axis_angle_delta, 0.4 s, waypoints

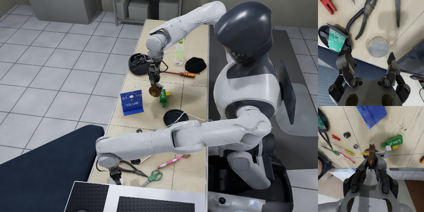R 454 -82 236, 7 12 -99, -19 -97 -14, 15. L 548 398 86, -1 -9 -100, -44 89 -8, 95. Camera 291 835 1122, 9 -64 -76, -99 -15 1

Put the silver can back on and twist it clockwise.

right position: 0.0 0.0 0.0; rotation: 0.62 -0.73 -0.28 0.1; gripper: 0.0
left position: 0.5 2.5 -0.3; rotation: 0.90 -0.19 -0.40 5.4; gripper: 9.6
